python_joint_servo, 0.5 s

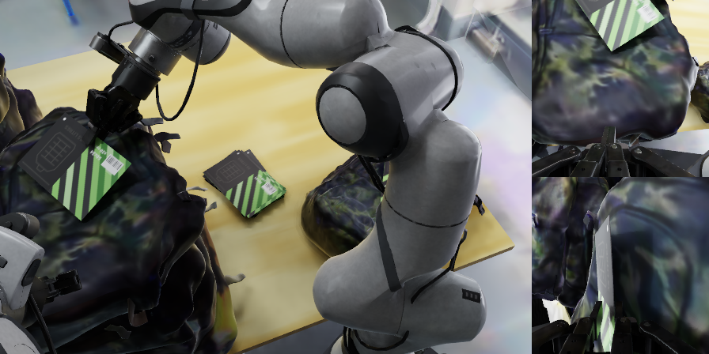R joints -56 18 53 -108 45 110 -21, 604 -122 493, 4 83 -56, -3 -56 -83, 18. L joints -16 -53 2 -155 -21 125 23, 356 96 551, 32 -41 -85, -52 -83 21, 0. Camera -77 119 1252, 41 -43 -81, -72 -69 0
right.servo_j([-0.971, 0.312, 0.930, -1.890, 0.794, 1.923, -0.372])
right.gripper.move(0.018)
left.servo_j([-0.276, -0.921, 0.034, -2.702, -0.367, 2.187, 0.395])
left.gripper.move(0.000)

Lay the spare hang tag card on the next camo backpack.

right.servo_j([-0.971, 0.340, 0.885, -1.836, 0.710, 1.912, -0.403])
right.gripper.move(0.017)
